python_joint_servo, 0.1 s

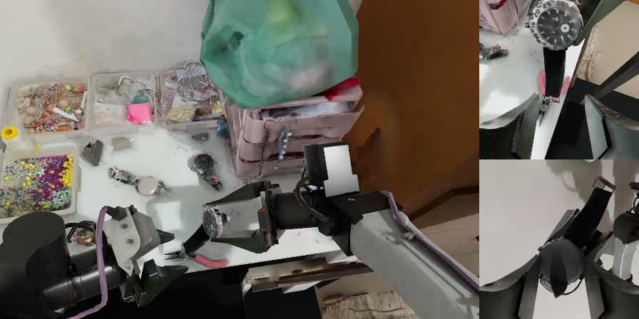R joints 4 76 36 -19 -63 97, 234 -44 168, 16 91 -39, -91 -2 -42, 49. L joints -20 54 22 3 49 17, 201 29 138, 28 -91 -31, -94 -32 9, 53. Camera 72 -11 673, 46 -14 -88, -16 -98 8
right.servo_j([0.078, 1.333, 0.627, -0.330, -1.104, 1.690])
right.gripper.move(0.049)
left.servo_j([-0.343, 0.947, 0.386, 0.056, 0.859, 0.300])
left.gripper.move(0.053)

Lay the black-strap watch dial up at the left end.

right.gripper.move(0.006)
left.servo_j([-0.376, 0.916, 0.348, 0.212, 0.800, 0.214])
left.gripper.move(0.052)
